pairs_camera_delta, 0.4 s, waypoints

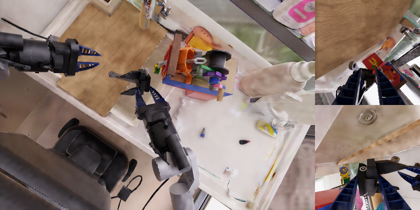R -49 -59 653, -36 -79 50, -91 18 -37, 42. L -212 -158 615, 71 -12 69, 35 -79 -51, 28. Camera 743, 15 -8 -98

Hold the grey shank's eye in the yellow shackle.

R: position x=-24 y=-35 z=-1 rotation rx=-2.8 ry=-6.5 rz=+6.4 grip=-42 | L: position x=+0 y=+0 z=+0 rotation rx=-0.1 ry=+0.0 rz=+0.0 grip=+1
